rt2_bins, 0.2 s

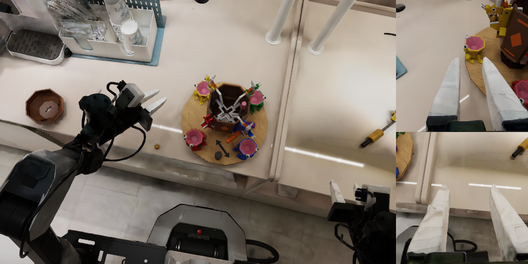R 298 -300 214, 78 5 -62, 6 -100 0, 40. L 452 179 195, 74 -57 -35, -62 -79 -2, 26. Camera 164 24 935, 27 5 -96, 17 -99 0

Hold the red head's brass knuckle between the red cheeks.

0 128 126 128 128 128 127 150 132 166 107 141 140 141 185
